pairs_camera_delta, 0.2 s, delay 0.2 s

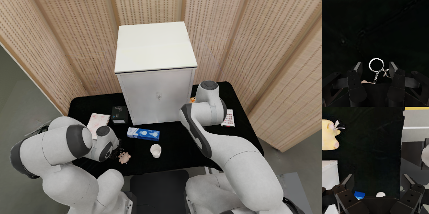R 208 107 930, 5 60 80, 9 80 -60, 85. L -294 311 1140, 2 57 82, 38 -77 52, 50. Camera 1125, -2 -57 -82

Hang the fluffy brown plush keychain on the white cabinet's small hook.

L: position x=+1 y=+2 z=+3 rotation rx=+0.1 ry=-0.3 rz=-0.4 grip=-40
